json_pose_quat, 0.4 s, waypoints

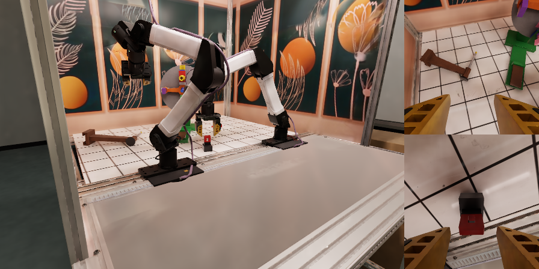R 99 67 76, 0 -1 -100, -41 -91 1, 51. L 222 326 296, 76 -19 -62, -24 -97 0, 48. Camera -667 608 328, 80 -54 -26, -55 -83 0
{"right": {"position": [0.099, 0.067, 0.076], "rotation": [0.005, 0.978, -0.207, 0.000], "gripper": 0.051}, "left": {"position": [0.222, 0.326, 0.296], "rotation": [0.052, 0.894, -0.110, 0.431], "gripper": 0.048}}

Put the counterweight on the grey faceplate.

{"right": {"position": [0.102, 0.069, 0.055], "rotation": [-0.001, 0.979, -0.206, 0.003], "gripper": 0.052}, "left": {"rotation": [0.050, 0.895, -0.106, 0.431], "gripper": 0.049}}
